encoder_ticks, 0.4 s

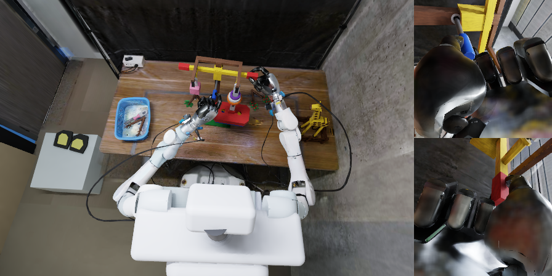R joints -51 -36 -2 -111 40 4 8, 581 -135 455, 12 96 26, -99 12 0, 20, tips -26 -146 237, -25 -175 239, -7 -144 142, 13 -145 137, 32 -150 128. L joints 60 42 23 -129 123 11 20, 515 30 382, 99 -15 1, -10 -63 77, 17, tips -31 156 229, -32 182 231, -12 152 144, 5 158 133, 24 163 123. Camera -47 28 1254, 36 2 -93, 6 -100 0
1467,1638,2030,780,2508,2091,2143,20,-26,-146,237,-25,-175,239,-7,-144,142,13,-145,137,32,-150,128,2729,2530,2312,585,3442,2177,2278,17,-31,156,229,-32,182,231,-12,152,144,5,158,133,24,163,123

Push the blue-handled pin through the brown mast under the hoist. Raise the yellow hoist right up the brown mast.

1467,1638,2030,780,2508,2091,2143,0,-26,-146,237,-25,-175,238,-7,-144,142,13,-145,137,32,-150,128,2705,2521,2319,605,3436,2170,2285,0,-31,155,229,-32,182,231,-12,152,144,5,158,133,24,163,123
